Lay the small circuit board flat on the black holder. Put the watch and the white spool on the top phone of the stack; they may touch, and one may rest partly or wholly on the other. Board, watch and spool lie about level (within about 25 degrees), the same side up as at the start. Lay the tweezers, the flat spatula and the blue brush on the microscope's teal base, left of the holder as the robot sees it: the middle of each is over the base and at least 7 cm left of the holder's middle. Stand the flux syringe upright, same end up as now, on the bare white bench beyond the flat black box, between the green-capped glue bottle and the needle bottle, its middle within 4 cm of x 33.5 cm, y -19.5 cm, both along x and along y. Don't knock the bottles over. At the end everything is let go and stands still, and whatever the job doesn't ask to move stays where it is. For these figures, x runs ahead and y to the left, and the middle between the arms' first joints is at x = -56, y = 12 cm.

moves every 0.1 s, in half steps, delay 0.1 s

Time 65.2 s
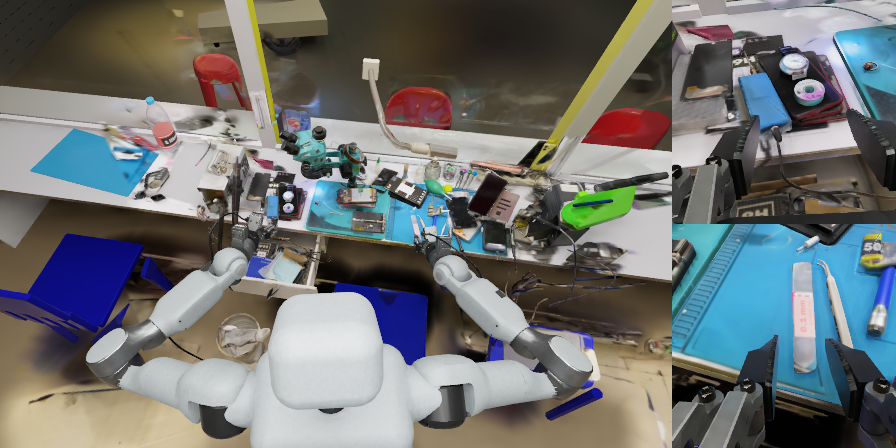C558 R577799427491564577599500511034e630733292 L440778435521550584597500475056e368732300

R500526526
R500526520
R501524518
R499522512
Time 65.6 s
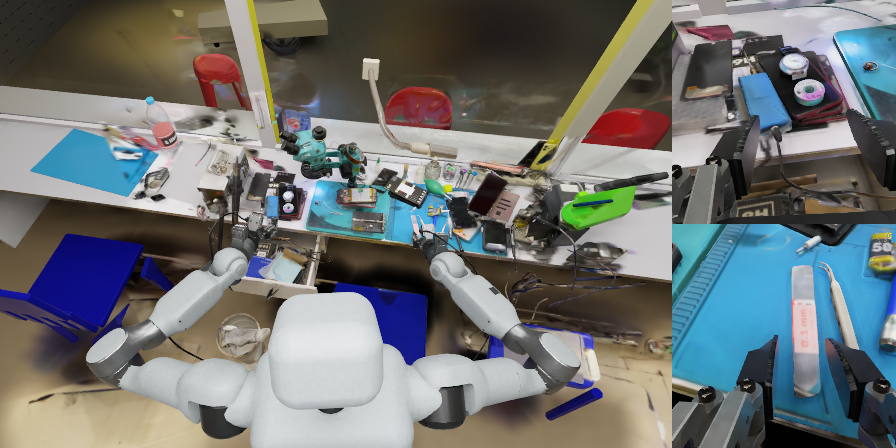C558 R576803432492563577599500510034e627738295 L440778435521550584597500475056e368732300

R501520508
R500516504
R500514502
R498510500500500500475
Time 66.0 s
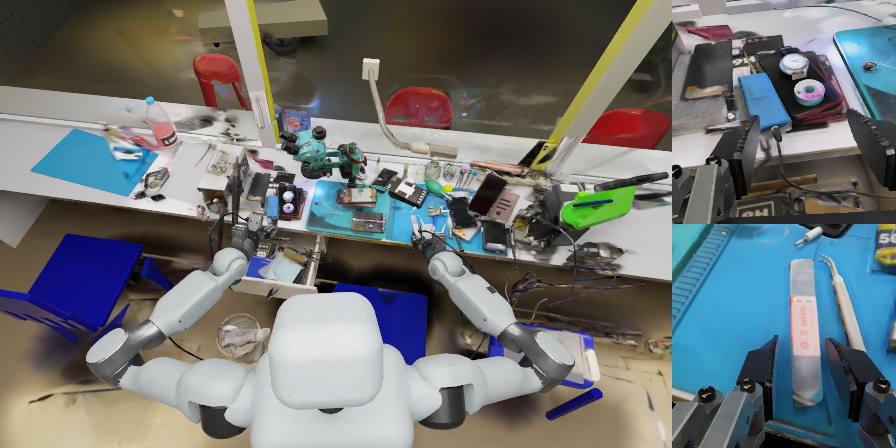C558 R577806434492564577599500510034e626740297 L440778435521550584597500475056e368732300

R498506500500500500475e502492506
R498504498500500500483e502492506
R502504498498500500492
R502504498498500500492
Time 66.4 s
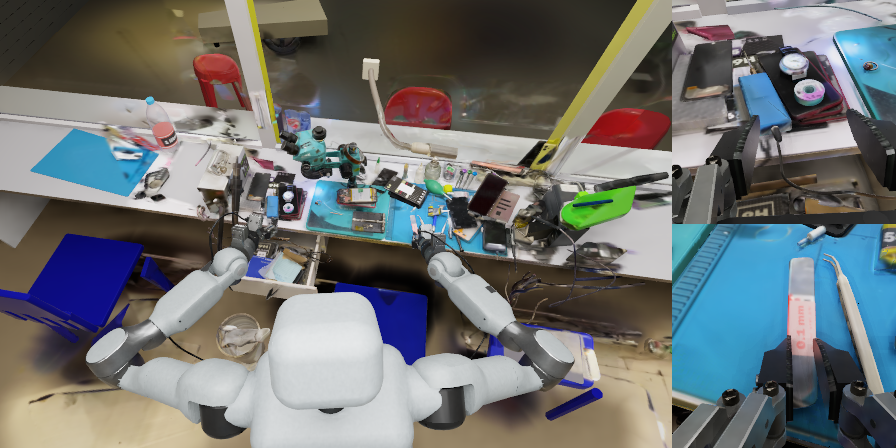C558 R576807434492563577600501510018e626740297 L440778435521550584597500475056e368732300

R504502498500500498492
R502490498
R500478498
R496456500
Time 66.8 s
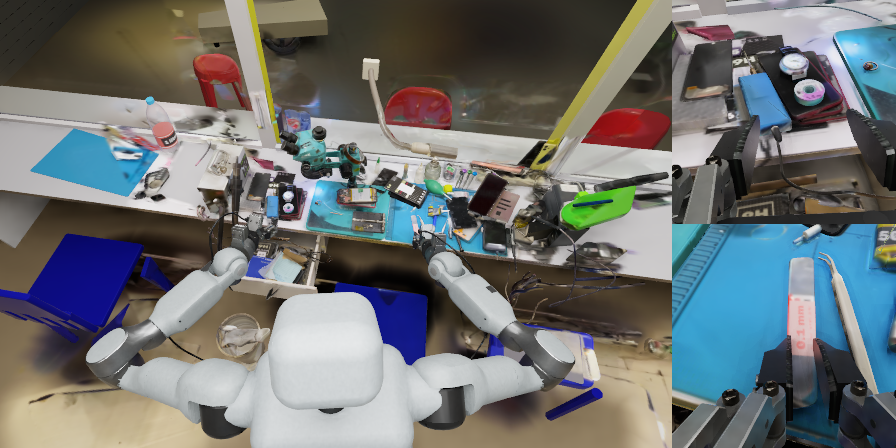C558 R577806434493564577600500510018e627739297 L440778435521550584597500475056e368732300

R498438504
R496454504
R494478504
R496496500
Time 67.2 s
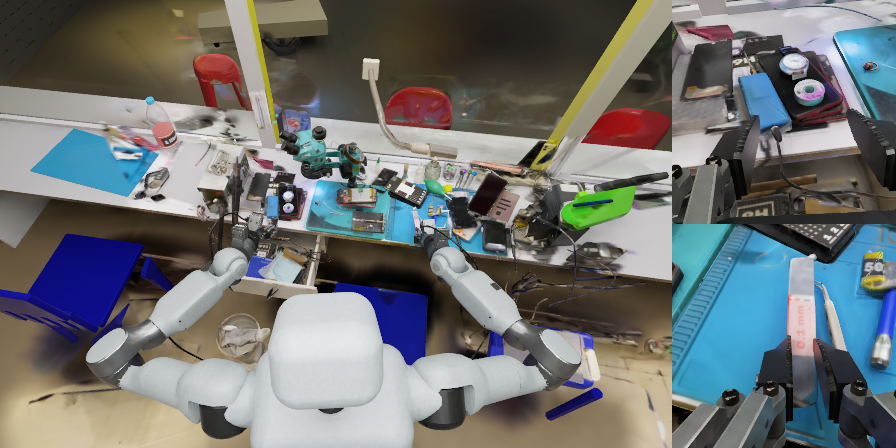C558 R577799434493564577600500510018e628737297 L440778435521550584597500475056e368732300

R496496500
R496496500
R496496500
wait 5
R486490503
R472480504
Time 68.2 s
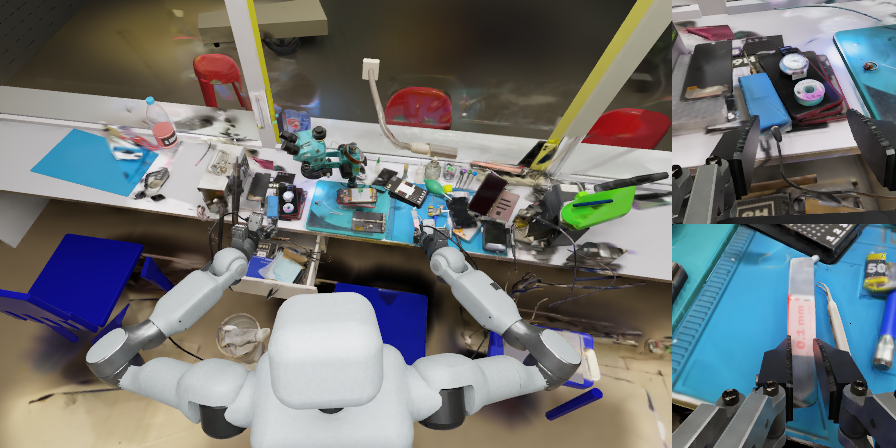C558 R576798434493564577600500509018e627737298 L440778435521550584597500475056e368732300

R448474506500494502490
R436472509500492502490
R430478509500488502490
R424486508500484502490e488500533
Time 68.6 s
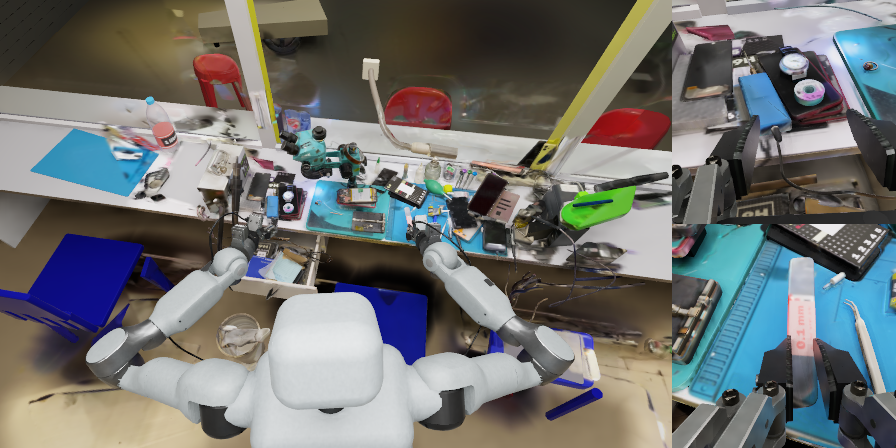C558 R565793436488564576599501515018e625739302 L440778435521550584597500475056e368732300

R429494509500484500490e491496535
R429498509500484500490
R430502509500486500490
R432504509500486500490
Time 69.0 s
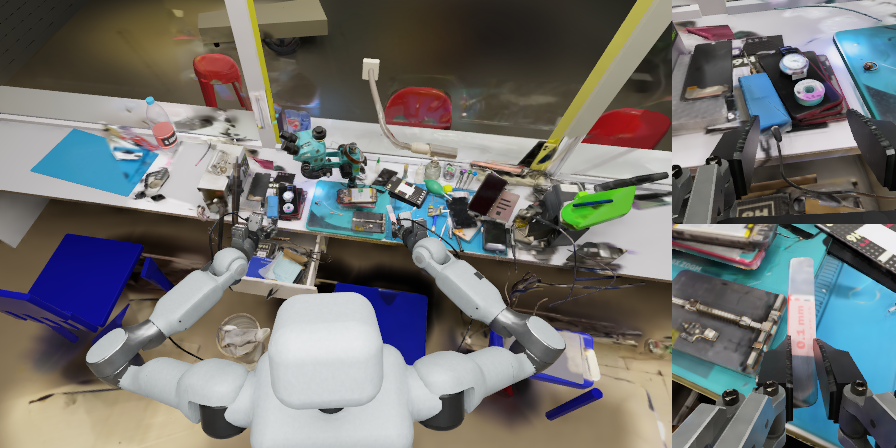C558 R552791437481563575597501524018e623740308 L440778435521550584597500475056e368732300

R430502507500484500490e485496539
R432502509500484500490e485490541
R431502511500484500490
R430504509498486500490
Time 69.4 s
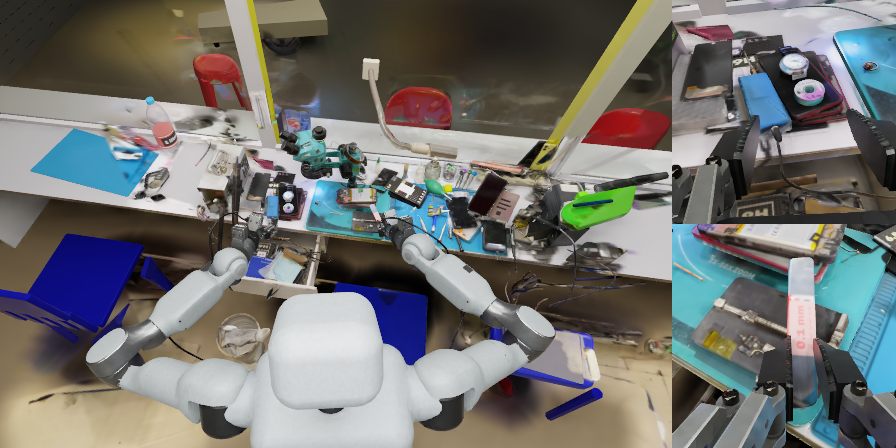C558 R536791439471563572593501537018e619740315 L440778435521550584597500475056e368732300

R432504509498486500490
R433502511500484500490e479488544
R435504511500484498490e481480546
R435502511500486498490
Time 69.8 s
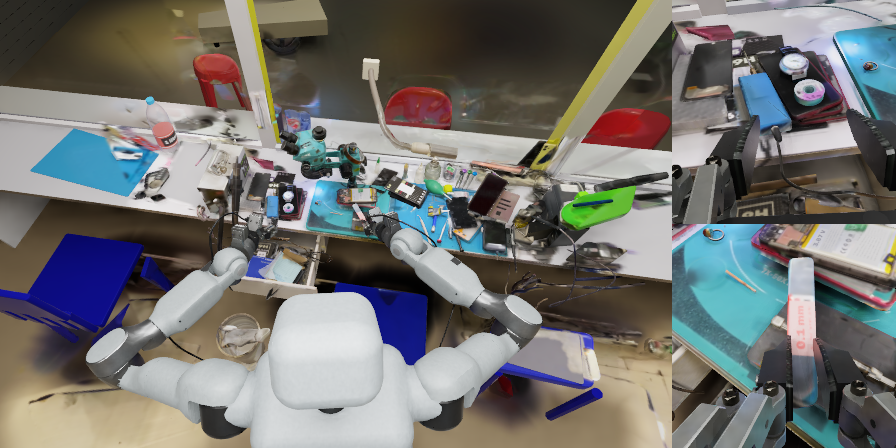C558 R523791440464564568589501545018e615741322 L440778435521550584597500475056e368732300

R430502509500486500490
R432504509500484500490
R434504509500484500490e473480544
R435502511500486498490e472474548
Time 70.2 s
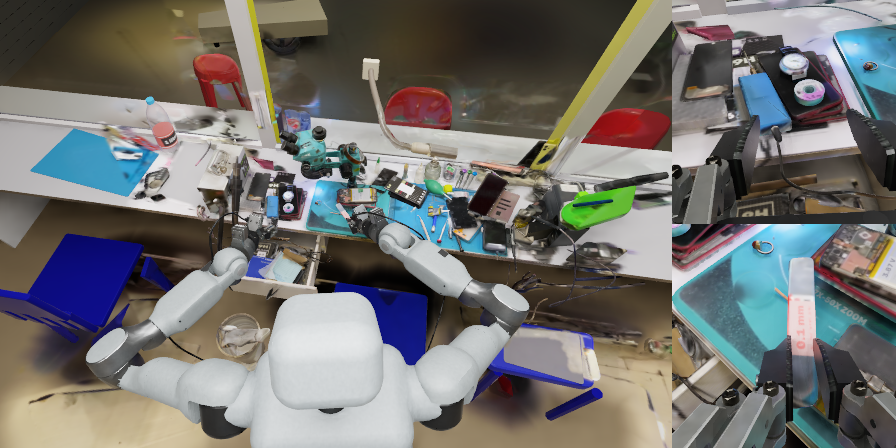C558 R507791442456563563583501556018e608739331 L440778435521550584597500475056e368732300

R437502511500486498490
R435502511500486500490
R447510510500490498490
R450512508500492498490e470482534
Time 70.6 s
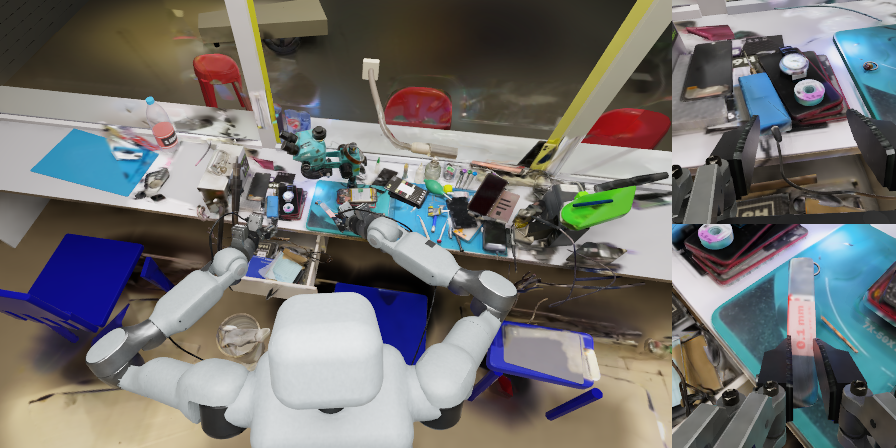C558 R494791444450563559577500564018e602737339 L440778435521550584597500475056e368732300

R458518505498494500490e474480532
R469522508
R478528506500498498490
R482530503
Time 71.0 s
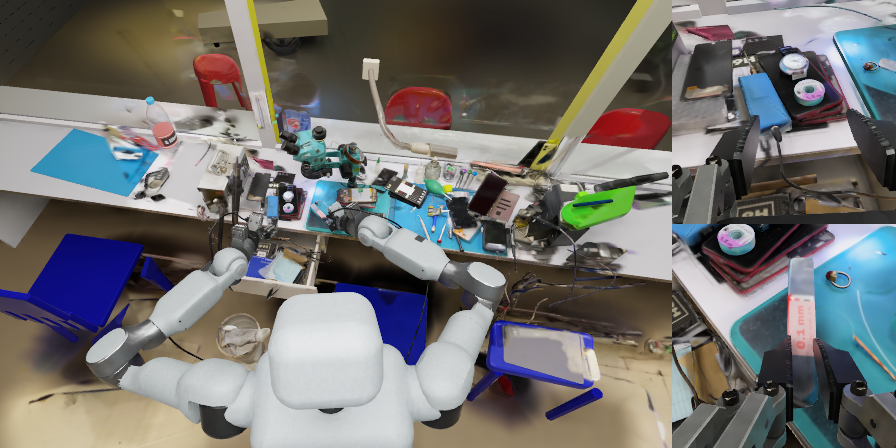C558 R487794445449564558575500566018e597735344 L440778435521550584597500475056e368732300

R492522501
R494524498e495486510
R496524498e497484510
R498518500
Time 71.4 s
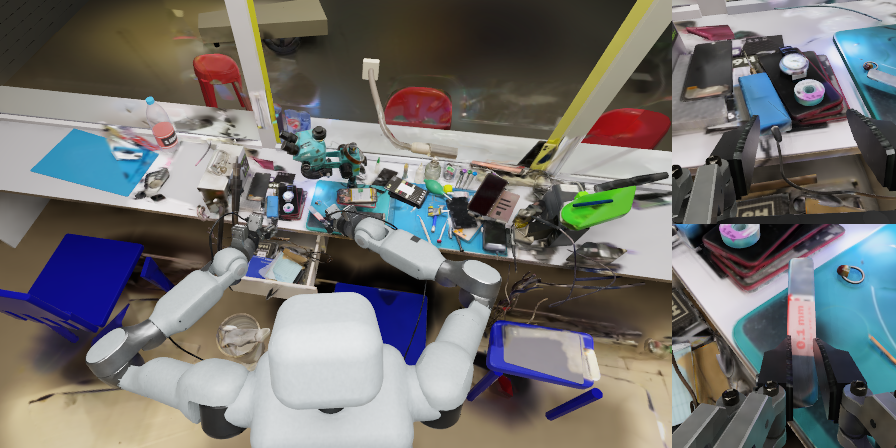C558 R485799445448564557575501567018e595735345 L440778435521550584597500475056e368732300

R498514502
R498514502
R500516500
R498520498e496492506
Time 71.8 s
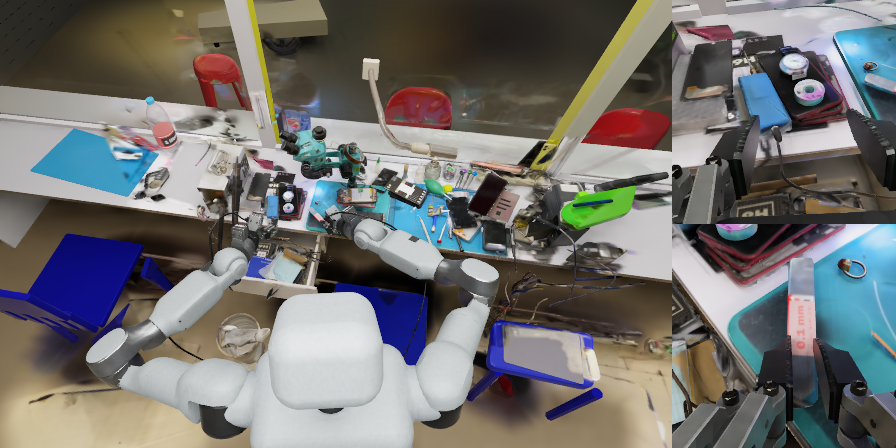C558 R485800445449564558575500566018e595734346 L440778435521550584597500475056e368732300

R498520498e496492506
R500512500500500500515
R500506502500500500515
R498504500500500500512
